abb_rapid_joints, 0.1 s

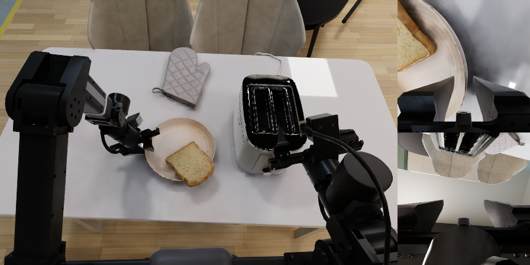R joints 5 22 2 10 0 -10, 265 -228 335, 97 8 -24, -12 98 -15, 76. L joints -9 141 73 -14 27 -14, 374 133 29, 1 -41 -91, -9 91 -41, 30. Camera -7 4 791, 50 -4 -86, -5 -100 2
T_ROB_R: MoveAbsJ [4.7,22.2,1.9,9.8,-0.1,-10.3], vmax, fine, tool0;
T_ROB_R: g_MoveTo 76.1;
T_ROB_L: MoveAbsJ [-8.5,140.9,73.3,-13.7,26.5,-13.8], vmax, fine, tool0;
T_ROB_L: g_MoveTo 29.5;

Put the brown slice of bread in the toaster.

T_ROB_R: MoveAbsJ [9.6,36.2,3.4,19.4,2.2,-19.1], vmax, fine, tool0;
T_ROB_R: g_MoveTo 70.8;
T_ROB_L: MoveAbsJ [-7.9,138.9,72.6,-14.8,27.1,-13.3], vmax, fine, tool0;
T_ROB_L: g_MoveTo 30.0;
